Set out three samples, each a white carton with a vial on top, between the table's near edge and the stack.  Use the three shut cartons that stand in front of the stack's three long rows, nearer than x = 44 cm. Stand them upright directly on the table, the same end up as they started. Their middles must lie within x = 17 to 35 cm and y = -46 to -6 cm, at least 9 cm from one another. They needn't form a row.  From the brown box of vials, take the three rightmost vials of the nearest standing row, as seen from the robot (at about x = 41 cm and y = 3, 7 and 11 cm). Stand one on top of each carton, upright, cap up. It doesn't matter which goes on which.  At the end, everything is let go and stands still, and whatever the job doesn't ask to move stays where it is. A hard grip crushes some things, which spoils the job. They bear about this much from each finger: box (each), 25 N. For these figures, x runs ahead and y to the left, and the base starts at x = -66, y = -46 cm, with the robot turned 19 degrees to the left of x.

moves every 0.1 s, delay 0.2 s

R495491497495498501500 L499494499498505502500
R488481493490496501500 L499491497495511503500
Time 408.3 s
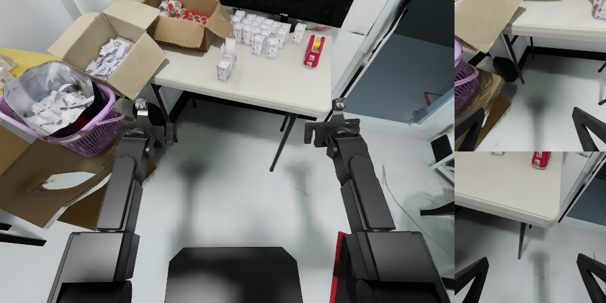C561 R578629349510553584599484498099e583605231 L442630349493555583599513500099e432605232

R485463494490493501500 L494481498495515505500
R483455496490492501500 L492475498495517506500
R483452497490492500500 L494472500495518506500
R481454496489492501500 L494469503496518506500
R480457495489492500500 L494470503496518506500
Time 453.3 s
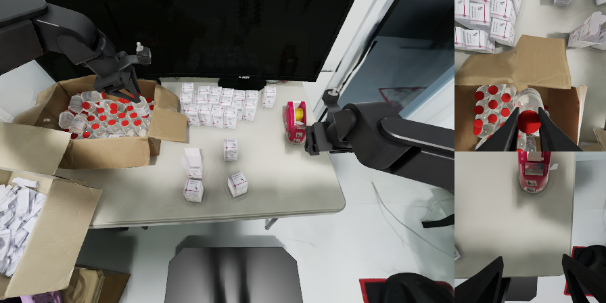C561 R558614318498597526600499509065e622556276 L442600344529596502511498401021e391530285

L531493473e493508491
L531495470e495510492
L534493473500501497500
L533490475
L532490475
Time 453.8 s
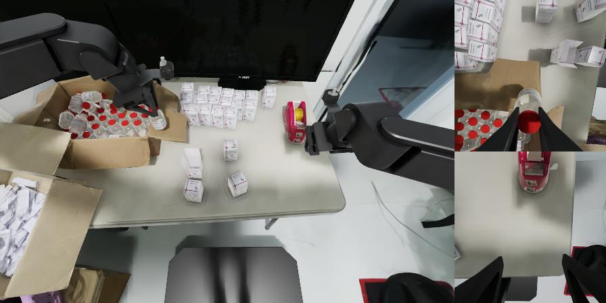C561 R558614318498597526600499509065e622556276 L456600332528596502513498401021e389532282

L533492473501501498500
L534492473
L535492472501502498500
L538493473501502498500
L538493472501503498500
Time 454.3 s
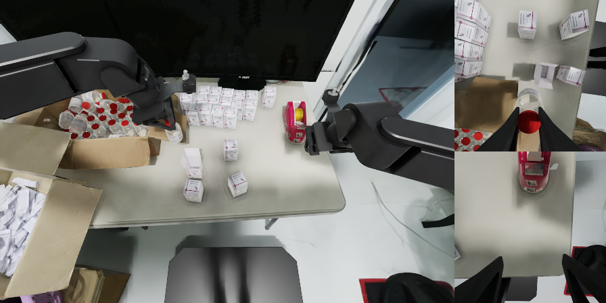C561 R558614318498597526600499509065e622556276 L469599322528596504517499402021e390536282

L537495473501503498500
L536497473502502498500
L535498472501502498500
L535500471500503498500
L532502476501503498500
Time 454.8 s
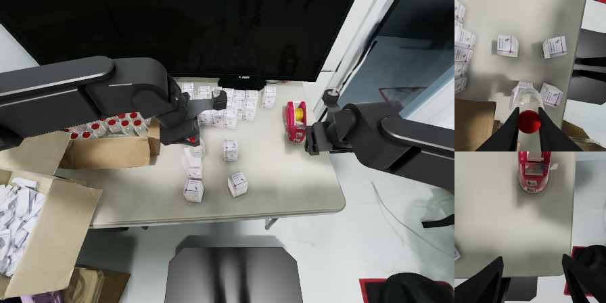C561 R558614318498597526600499509065e622556276 L484600310529596504519499402021e396542286

L528503478501502498500
L522501483
L516503488
L512505493e509500507
L508506495e507497507
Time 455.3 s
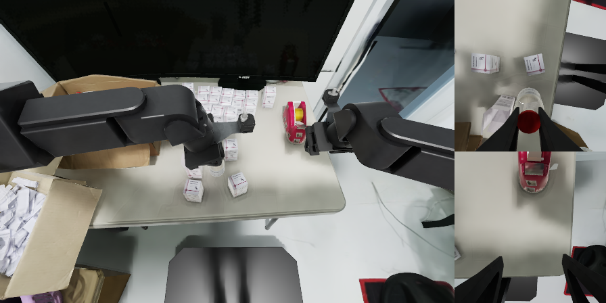C561 R558614318498597526600499509065e622556276 L495604302529596505518499402021e402549289

L507503498
L508498503503501499500
L507498504
L506500502
L505501503
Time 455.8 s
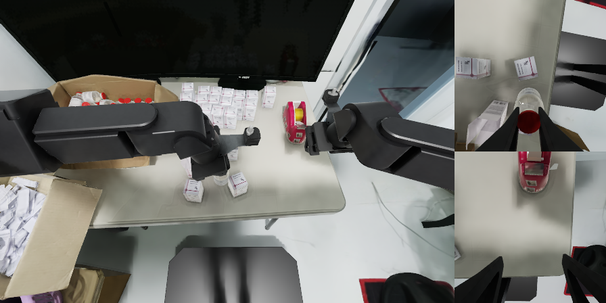C561 R558614318498597526600499509065e622556276 L496608298529596504517498402021e405551290

L505502501
L504500503
L503498505e503495504
L503497505e503495504
L502496506
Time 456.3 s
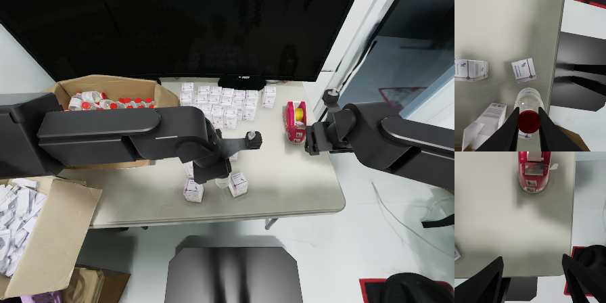C561 R558614318498597526600499509065e622556276 L497610297530595503517498401021e405551291

L503493509
L503493509
L503494507
L502496504
L501497502
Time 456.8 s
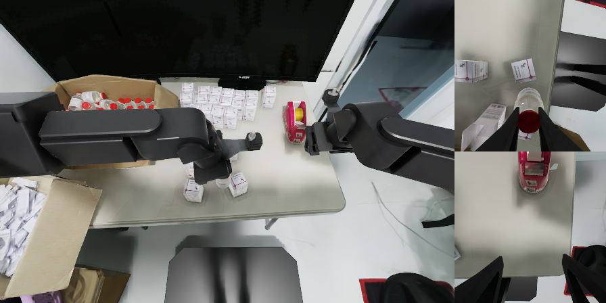C561 R558614318498597526600499509065e622556276 L498610298530595504517499401021e406551291

L501498502
L501498501
L500499500
hold
hold
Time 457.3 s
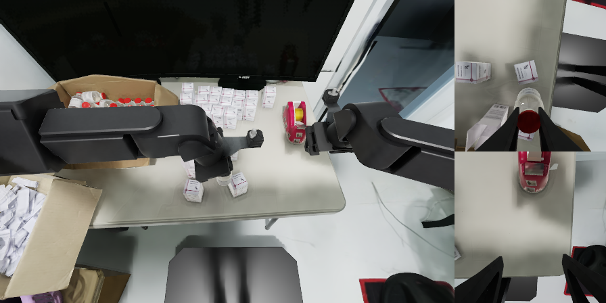C561 R558614318498597526600499509065e622556276 L498609299530595505517500401021e407551292

L509503502
L518507503
L523512504
L520516503
L511519502
L505521498
L499519495
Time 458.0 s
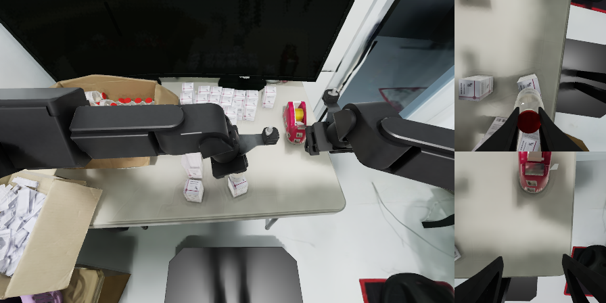C561 R558614318498597526600499509065e622556276 L507612302531595506517501401021e414553295

L498516495
L499511495
L499510494
L499508494499501501520
L499507494499501501520
